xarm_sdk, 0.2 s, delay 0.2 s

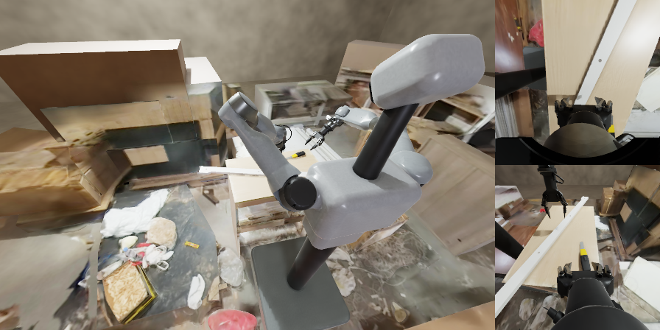R 613 -208 85, -8 65 -75, 99 13 1, 68. L 452 66 71, 3 -21 -98, 99 12 0, 85. Camera -317 438 867, 72 -15 -68, -20 -98 1
right.set_servo_cartesian([613.0, -207.5, 85.0, 179.1, -41.0, 98.0])
right.set_gripper_position(644)
left.set_servo_cartesian([451.5, 66.0, 71.2, 179.9, 12.2, 96.8])
left.set_gripper_position(808)

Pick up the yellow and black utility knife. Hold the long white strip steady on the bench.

right.set_servo_cartesian([629.1, -186.4, 76.1, 179.9, -40.2, 100.9])
left.set_servo_cartesian([454.9, 35.3, 53.7, 179.9, 11.8, 77.0])
left.set_gripper_position(772)
